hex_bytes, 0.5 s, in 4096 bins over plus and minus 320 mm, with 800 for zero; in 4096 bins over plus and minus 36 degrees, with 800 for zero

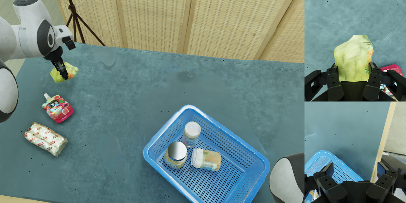R 366 669 125, 0 100 0, 6 0 -100, 85. L -364 762 599, 0 100 -1, 56 0 -83, 50. Camera 857, 0 86 52, 100 0 0

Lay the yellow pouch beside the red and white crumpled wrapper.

8008008008008008000107AC7C595480481B826E27
